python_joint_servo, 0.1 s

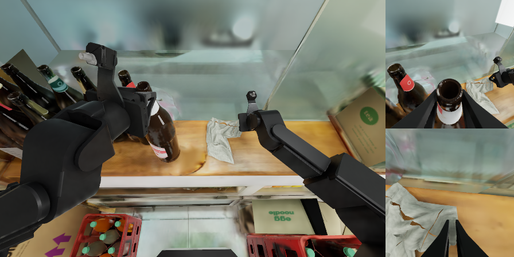R joints -88 29 83 -74 -83 -38 62, 767 -178 70, 57 6 -82, 11 -99 0, 8. L joints 102 -40 -65 109 78 49 -60, 631 136 345, 89 -33 -32, -34 -94 2, 32. Torso joints 60. Base. Camera 387 41 571, 57 -2 -82, -1 -100 1
right.servo_j([-1.544, 0.508, 1.453, -1.292, -1.440, -0.671, 1.081])
right.gripper.move(0.008)
left.servo_j([1.780, -0.694, -1.134, 1.902, 1.366, 0.851, -1.054])
left.gripper.move(0.032)
torso.move(0.060)
base.move(0.000, 0.000, 0.000)

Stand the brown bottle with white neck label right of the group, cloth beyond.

right.servo_j([-1.543, 0.554, 1.450, -1.295, -1.442, -0.653, 1.081])
right.gripper.move(0.000)
left.servo_j([1.780, -0.625, -1.137, 1.858, 1.366, 0.842, -1.037])
left.gripper.move(0.000)
base.move(0.000, 0.000, 0.004)
